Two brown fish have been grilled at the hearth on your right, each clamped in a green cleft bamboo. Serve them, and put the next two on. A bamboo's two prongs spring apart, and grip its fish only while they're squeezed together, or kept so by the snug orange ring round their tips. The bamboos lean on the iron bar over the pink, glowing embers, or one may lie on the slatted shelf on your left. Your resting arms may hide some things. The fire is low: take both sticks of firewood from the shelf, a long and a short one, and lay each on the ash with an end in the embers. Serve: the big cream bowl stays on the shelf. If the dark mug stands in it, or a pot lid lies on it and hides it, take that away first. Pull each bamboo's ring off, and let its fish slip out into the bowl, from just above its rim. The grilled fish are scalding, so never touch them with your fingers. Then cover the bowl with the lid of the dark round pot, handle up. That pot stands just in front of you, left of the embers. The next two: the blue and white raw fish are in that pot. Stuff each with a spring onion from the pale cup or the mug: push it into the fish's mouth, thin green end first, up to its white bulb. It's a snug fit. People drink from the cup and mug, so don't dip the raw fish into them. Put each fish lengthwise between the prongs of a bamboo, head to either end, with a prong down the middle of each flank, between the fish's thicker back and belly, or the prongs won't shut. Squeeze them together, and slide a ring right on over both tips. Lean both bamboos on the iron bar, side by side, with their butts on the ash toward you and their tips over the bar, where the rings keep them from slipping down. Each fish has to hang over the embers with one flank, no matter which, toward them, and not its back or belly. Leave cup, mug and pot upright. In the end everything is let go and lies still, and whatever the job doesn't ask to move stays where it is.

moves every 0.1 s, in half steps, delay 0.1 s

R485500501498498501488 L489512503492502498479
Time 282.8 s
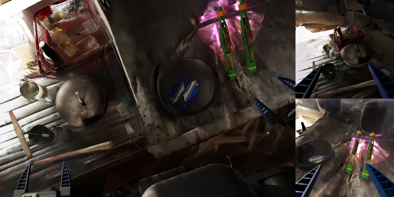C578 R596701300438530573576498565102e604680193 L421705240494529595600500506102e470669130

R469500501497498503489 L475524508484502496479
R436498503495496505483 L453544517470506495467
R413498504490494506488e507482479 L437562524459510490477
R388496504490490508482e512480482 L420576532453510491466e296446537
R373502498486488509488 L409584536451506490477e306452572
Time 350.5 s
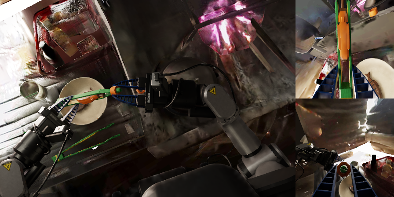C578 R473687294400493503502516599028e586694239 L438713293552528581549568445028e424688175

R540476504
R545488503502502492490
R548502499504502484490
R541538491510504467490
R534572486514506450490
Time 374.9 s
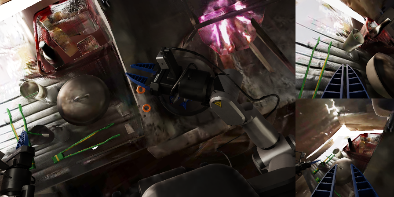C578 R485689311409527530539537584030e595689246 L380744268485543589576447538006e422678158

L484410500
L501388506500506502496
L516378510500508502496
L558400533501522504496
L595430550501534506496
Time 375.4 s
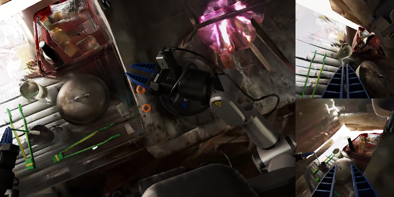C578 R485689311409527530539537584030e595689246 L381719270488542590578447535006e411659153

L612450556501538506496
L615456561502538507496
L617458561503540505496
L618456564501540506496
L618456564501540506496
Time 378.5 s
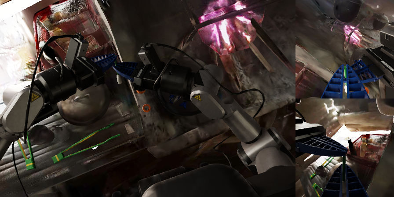C578 R473693315409527530539537584005e585691251 L475683320571545555570464438006e403643219

R500500500500500500495
R500500500500500500495
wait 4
L500500500500500500528
L500500500500500500528
L500500500500500500520
hold
hold
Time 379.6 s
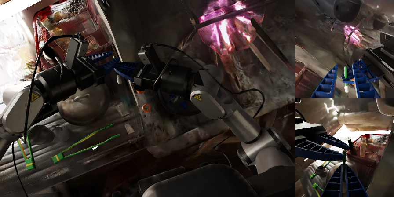C578 R473693315409527530539537584005e585691251 L475683320571545555570464439032e403643219

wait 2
L490492491
L479486483
L469502468510496492500
L468520455520490484500
L483564451527482474500
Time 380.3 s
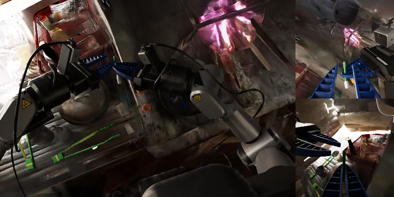C578 R473693315409527530539537584005e585691251 L471681315571538559570466437032e403648212

L501588455538480464500
L509606453535478457500
L500600459537474456500
L512572486524480467500
L522544518514484477500
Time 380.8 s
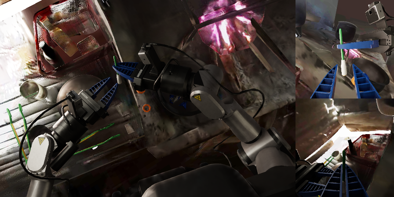C578 R473693315409527530539537584005e585691251 L473702305566495575570467437032e422688189

L525510531511494490500
L524500530
L514494520500500500468
L507500506500500500468
L502500499500500500482
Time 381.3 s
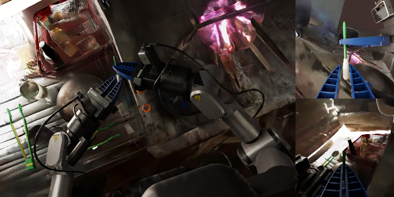C578 R473693315409527530539537584005e585691251 L477704310561486578570465438016e435695192

L502500499500500500488
L502502499500500500488
L502502500500500500488
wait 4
R500500500500500500526
R500500500500500500526
R500500500500500500518
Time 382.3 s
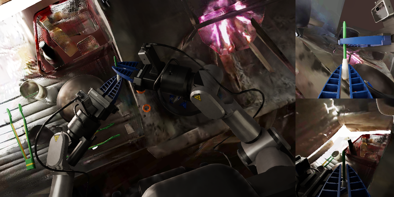C578 R473693315409527530539537584019e585691251 L477704310561486578570465439014e435695192

hold
hold
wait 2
R514496495
R529492491
R558494483507504498500
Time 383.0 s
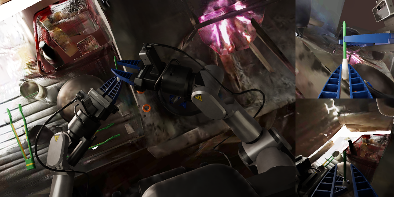C578 R474692314408526530538537585029e586691249 L477704310561486578570465439014e435695192

R577498480515510496500
R572516484533520492512 L494502492504498509490
R558530491546526488512 L487504485508496518490
R545538484548526489515 L475510469515492532490
R545538486548528487509e490506372 L467514459520490544490
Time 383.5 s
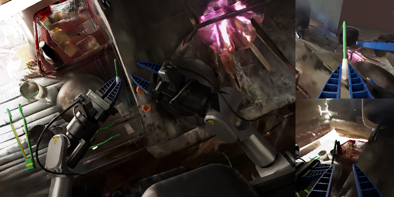C578 R490694313417520551553508584042e595692231 L476705308561488579575475439014e434695189

R547542485547524485513 L460518451521488550490
R549544485545520484509 L459518447522486555490
R553554486542508473505 L458518445523486557490
R555556486540498462500 L457518446524486555490
R550546489527482455500 L455518446524486555490
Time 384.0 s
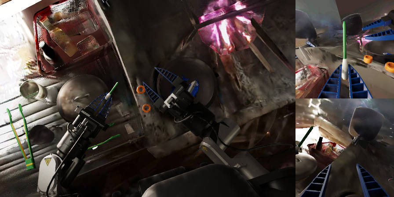C578 R503702311428505569562461568057e600689214 L466710295554500584581528448014e435693173

R542544488510470451500 L457518446524486553490
R532522493504462451500 L457518446524486555490
R526516496497460452500 L457518446522486555490
R521514497493458451500 L457516446524486553490
R521514497493458451500 L457516446524486553490
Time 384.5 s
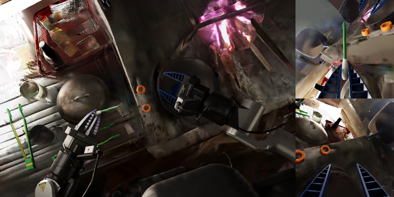C578 R512712308419535546519440578057e622669237 L456715282543505590557576469014e445692159

R523514499495460452500e503346641 L457520446522484553490
R527516500495460452500e475364613 L455520446524484555490
R528514505493460451500 L457518448523486551490
R529514507494458449500e454440569 L458516453520486546490e528494486
R525510506493458451500 L470512464514490534490e510492486
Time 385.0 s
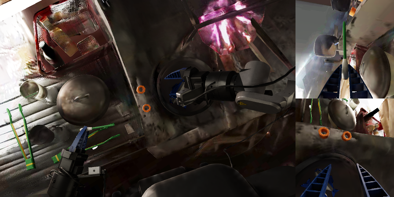C578 R518718306431571513465452580057e621639268 L446719269529502596513599494014e459692153

R519506507492462455500 L481512475507494520490
R517510504492462455500 L491504487504498509490
R516510504492462457500 L497502495
R516512502491464459500 Le480490487
R514512501493466461500 Le475488486
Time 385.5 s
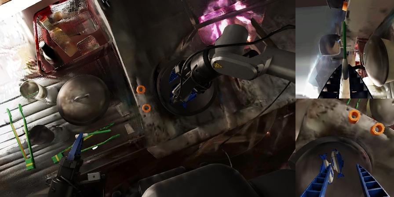C578 R526722305468594487424483562057e605638282 L442721265526500597500600500014e461691152

R510508502494476472500
R504504501496484483500
R504502501498494491500
hold
hold
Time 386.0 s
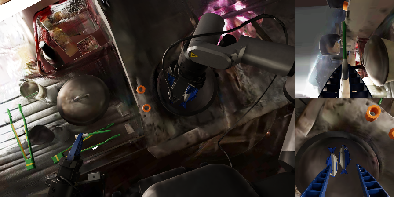C578 R528723305488597479413500549057e592639289 L442721264526500597500600500014e458690150

hold
hold
hold
hold
R499518498
R499534498
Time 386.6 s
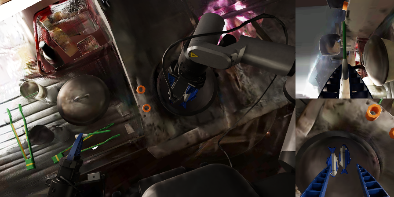C578 R528724306489597480413500549057e591639289 L442721264526500597500600500014e458690150

R498562491498502500500
R498580489
R501578488e488528499
R502568490e488524499
R503560497
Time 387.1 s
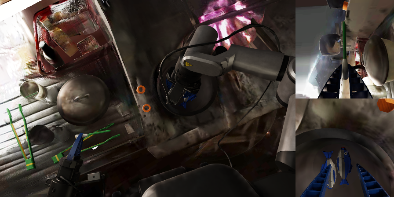C578 R527739305488597480414500550057e589646288 L442721264526500597500600500014e458690150

R501560496
R503554495
R503546495
R501526496500502500460
R501510496500502500460
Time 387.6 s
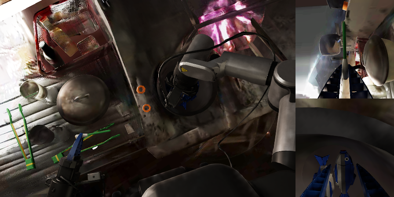C578 R527751305489597480414500550051e585652287 L442721264526500597500600500013e458690150

R501502496498500500460
R501502496498500501460
R501502496500500500460
R501502496
R501502496
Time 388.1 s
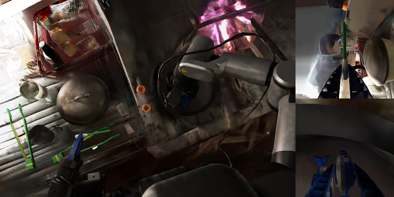C578 R527752305488597480414500551046e586652287 L442721264526500597500600500013e458690150

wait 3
R500484498
R500466498
R499428504
R494398509
R483374504501504504490
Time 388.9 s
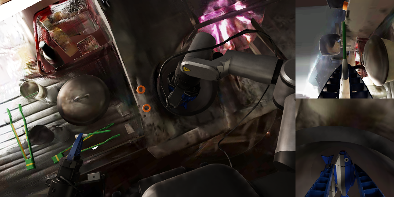C578 R528743303489597478414502551046e588648288 L442721264526500597500600500013e458690150

R472366495501510506490
R437394470497528512490
R407426442491544518490
R393454423487548521490
R391466422485550521490
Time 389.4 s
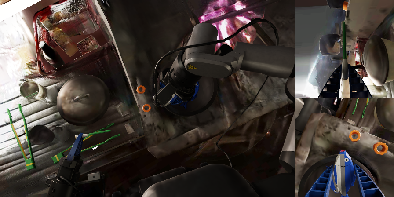C578 R514719294474594477431499572046e591638289 L442721264526500597500600500013e458690150

R392482418488550514490
R394490419492550506490
R434492443497526503490
R447514454506520485490e417520513
R439538456512532466490e353522514
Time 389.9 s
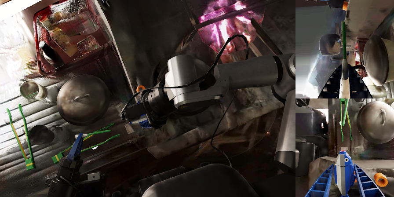C578 R492717277461591485467501594046e583641290 L442721264526500597500600500013e458690150

R436528450509520473490
R458518471509510482490
R479508495506506491490
R488498497e482486500
R497496505e495486503
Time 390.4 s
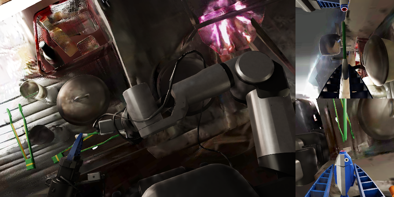C578 R483723269477597494481501598046e559644291 L442721264526500597500600500013e458690150

R498496508
R497496505
R497496505
R497496503
R497498503
hold
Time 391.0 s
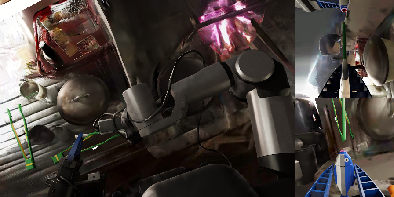C578 R482723269477597495481500598046e559643291 L442721264526500597500600500013e458690150

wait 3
L508500502
L518502502
L526502504
L526500504e498496493
L526498504e492494492
L526500502
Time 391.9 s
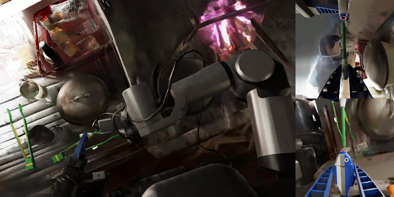C578 R482723270477597495481500598046e559643291 L447721265525500597500600500013e459689149

L524500504
L519500505
L512498503
L504498501e490498498
Le490498500
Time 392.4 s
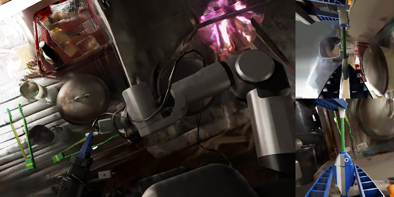C578 R482723270477597495481500598046e559643291 L451721266526500597500600500013e460689148

hold
hold
R493500496 L508498502
R486500497 L516498504
R481500495 L522500503
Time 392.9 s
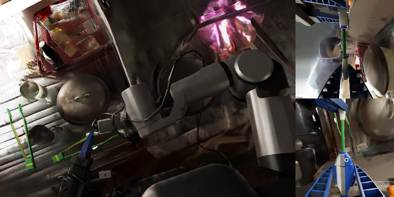C578 R481723269477597495481500598046e558643291 L452721266526500597500600500013e459688148

R477500494e472482497 L526500504e497498497
R475500494e469478499 L525500506e495496497
R476500496 L528500505
R478500497 L524500504
R481500495 L522500503
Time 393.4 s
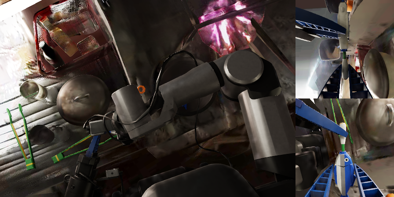C578 R475723268477597495481500598046e552640291 L458721267526500597500600500014e460688147

R490500498 L512500503
L506498501e492498500
L506498501e490498500
R497500497 L506498499
L506498499
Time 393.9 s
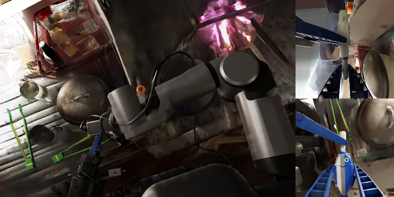C578 R474723268477597496482500598046e550640290 L459722267525500597500600500014e461688146

L506498501
L506498501
L506498501
L506498501502504500520
L506498501502504500520
L504498501500502500515
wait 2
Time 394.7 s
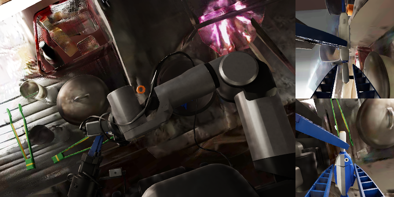C578 R473723268477597495481500598046e549640290 L460721268527500596500600500032e460688146

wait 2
L491500486
L480500471
L454508452496490493500
L436516441491480486500
L427526452486466474509
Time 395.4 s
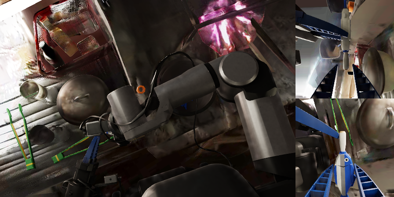C578 R473723268477597495481500598046e549640290 L454722261523500597504600499032e461685143

L426530468479456466509
L426530474478452462511
L426528474480452462507
L428528474480452462508
L428528474480454462505
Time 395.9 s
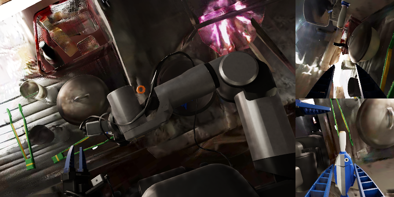C578 R473723268477597495481500598046e549640290 L434730252485517597538592489047e471680138

L430528475478456462500e497486487
L431528477478456462500
L433526478477458459500
L433526480477462457500
L432522482479464458500
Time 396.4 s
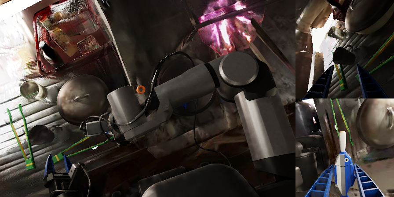C578 R473723268477597495481500598046e549640290 L415739245460548578573568496051e466677136

L429522481477466457500
L428522483478468456500
L426520484477468457500
L424522482475468457500
L422522481476468455500
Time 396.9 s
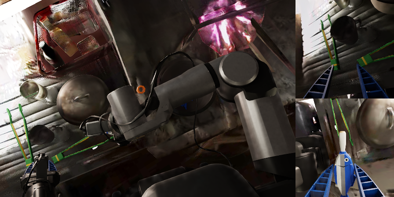C578 R473723268477597495481500598046e549640290 L397747238467580551594531512051e439675141

L424520484477470457500
L428518485479472460500
L447512491486480472500e436478550
L460506496490486481500e460484538
L484506496494494490500
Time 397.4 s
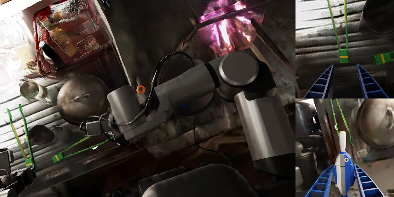C578 R473723268477597495481500598046e549640290 L382753233488595529595502532051e417670154

L494500501
hold
hold
L501510504
L500522508
L501540513
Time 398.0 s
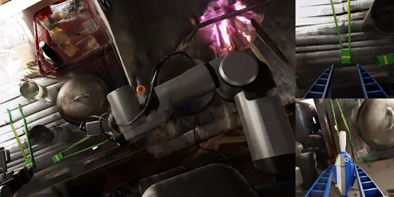C578 R473723268477597495481500598046e549640290 L380755233490596528594500534051e415671157

L500550516500502500500
L500550516
L498546516
L497536514
L498528510
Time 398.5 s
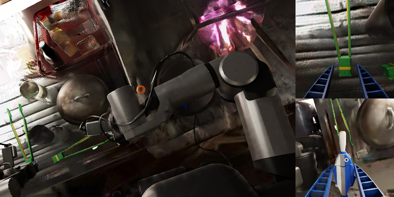C578 R473723268477597495481500598046e549640290 L380766237490596528594500533051e417676163

L499514506500500498460
L501506502500500498460
L500500502500500500464
L500500502500500500473
L501500502500500500473
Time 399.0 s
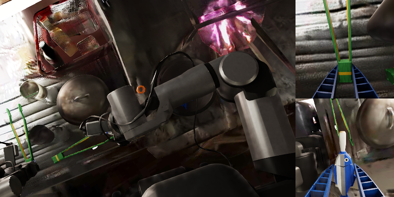C578 R473723268477597495481500598046e549640290 L379769238491596528595500533028e417677165

L501500502500500500473
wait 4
L500486500
L500470500
L496438501503504505490
L498416501506508510490
L499400506513522524490
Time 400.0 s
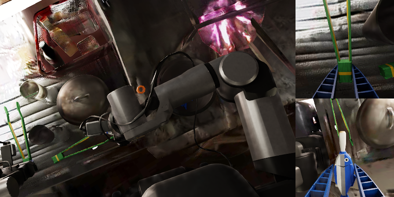C578 R473723268477597495481500598046e549640290 L380760239489595529595501531028e416674161

L500396508518536537490
L502402509519540542490
L502410507519538542490
L502426509519538542490
L504440509519538542490e529466447
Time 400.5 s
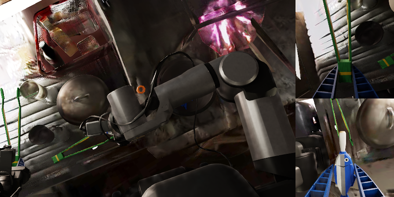C578 R473723268477597495481500598046e549640290 L380735243472581551595531503028e420664146

L504460507519536540490e531472456
L504472507519538540490
L505484505517538539490
L503488505517536539490
L505490505519536540490
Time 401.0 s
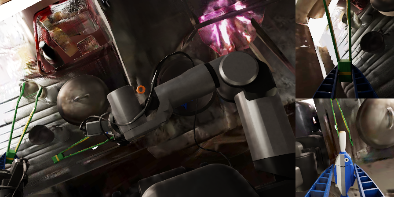C578 R473723268477597495481500598046e549640290 L381724247468557576572566481028e426659137

L504490507519536540490
L504490507517536539490
L503486511519538542490
L503486513519538542490
L501488513519538542490
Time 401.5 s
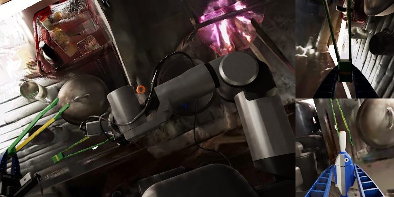C578 R473723268477597495481500598046e549640290 L383720250481530593534591477028e424660139

L503484513521538542490
L503484513519538540490
L501486515518536537490
L499484514518532537490e484544558
L499488512512522526490e495540546
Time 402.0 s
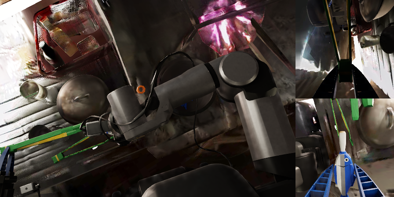C578 R473723268477597495481500598046e549640290 L385716252508511599492599490028e418667150

L494490509510514517490
L495492505506508508490
L498498501
hold
hold
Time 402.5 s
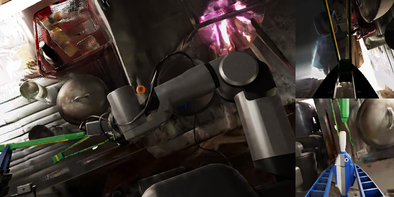C578 R473723268477597495481500598046e549640290 L384715254517506598481598497028e417672156

hold
R488500499 L514500501
R478498499 L530502505
R459496492 L557502510
R447496491 L577502513
R441496488 L588504511e561524459
R443498488e444488476 L588504511e568532467
